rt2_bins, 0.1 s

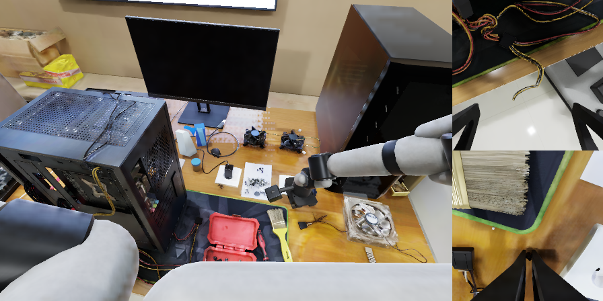R 454 -169 16, -1 0 -100, 99 17 -1, 6. L 183 398 91, 42 -29 -86, -57 -82 0, 89. Base. Camera 64 57 678, 70 0 -72, 1 -100 0

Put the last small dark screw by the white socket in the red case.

0 126 129 141 125 127 126 253 128 128 128 128 128 128 0 128 128 128
